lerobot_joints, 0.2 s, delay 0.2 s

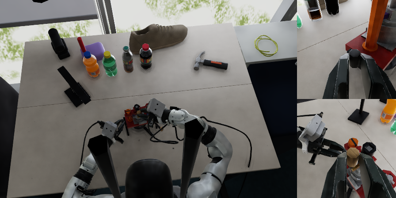R joints -68 -46 30 -11 69 56 16, 328 21 208, 37 82 -44, 92 -40 3, 14. L joints -19 51 -26 -10 -45 11 -4, 347 108 79, 80 -54 -25, -56 -83 -2, 13. Camera -27 12 1047, 44 -3 -90, -8 -100 -1
{"right_j1.pos": -67.7, "right_j2.pos": -46.2, "right_j3.pos": 30.4, "right_j4.pos": -11.1, "right_j5.pos": 69.3, "right_j6.pos": 55.7, "right_j7.pos": 15.6, "right_grip.pos": 17, "left_j1.pos": -19.2, "left_j2.pos": 51.4, "left_j3.pos": -25.7, "left_j4.pos": -10.1, "left_j5.pos": -44.8, "left_j6.pos": 10.5, "left_j7.pos": -4.0, "left_grip.pos": 15}

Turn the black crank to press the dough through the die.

{"right_j1.pos": -69.6, "right_j2.pos": -40.4, "right_j3.pos": 31.3, "right_j4.pos": -10.5, "right_j5.pos": 70.7, "right_j6.pos": 58.4, "right_j7.pos": 8.6, "right_grip.pos": 0, "left_j1.pos": -19.2, "left_j2.pos": 51.4, "left_j3.pos": -25.7, "left_j4.pos": -10.1, "left_j5.pos": -44.8, "left_j6.pos": 10.5, "left_j7.pos": -4.0, "left_grip.pos": 0}
